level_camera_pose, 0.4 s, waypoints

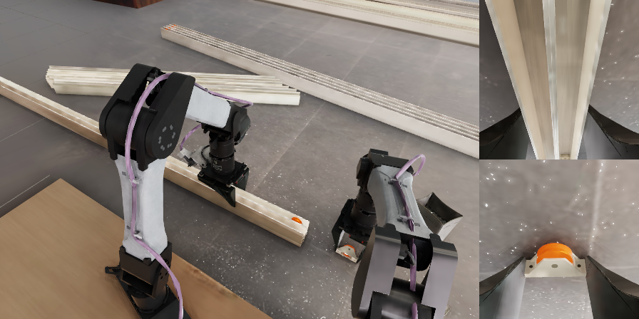R 258 648 387, 3 100 4, 82 -1 -58, 49. L -11 620 527, 0 100 -1, 53 1 85, 41. Camera 662, 0 68 74, 100 0 0
R564662347503600504582499442049 L497655382500600499553501585041

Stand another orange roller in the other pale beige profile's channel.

R564656345515597520582499442008 L497656381500600499554501584000
